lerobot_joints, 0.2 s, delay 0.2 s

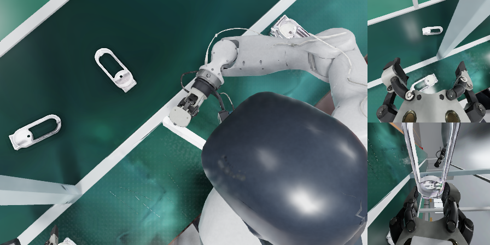R joints -39 -50 10 -72 -120 27 -66, 318 -19 196, -23 97 2, 5 0 100, 61. L joints 102 -69 -137 -113 33 -48 -66, 355 452 260, 76 -30 -57, -35 -94 2, 121. Camera 153 111 1370, 13 -13 -98, -68 -73 0
{"right_j1.pos": -39.2, "right_j2.pos": -49.7, "right_j3.pos": 9.9, "right_j4.pos": -71.9, "right_j5.pos": -119.7, "right_j6.pos": 27.2, "right_j7.pos": -66.2, "right_grip.pos": 51, "left_j1.pos": 101.8, "left_j2.pos": -69.3, "left_j3.pos": -136.8, "left_j4.pos": -112.6, "left_j5.pos": 32.8, "left_j6.pos": -47.5, "left_j7.pos": -66.4, "left_grip.pos": 100}

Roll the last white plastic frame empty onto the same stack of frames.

{"right_j1.pos": -24.6, "right_j2.pos": -37.5, "right_j3.pos": 6.9, "right_j4.pos": -75.2, "right_j5.pos": -132.3, "right_j6.pos": 14.8, "right_j7.pos": -76.5, "right_grip.pos": 37, "left_j1.pos": 101.8, "left_j2.pos": -69.3, "left_j3.pos": -136.8, "left_j4.pos": -112.6, "left_j5.pos": 32.8, "left_j6.pos": -47.5, "left_j7.pos": -66.4, "left_grip.pos": 100}
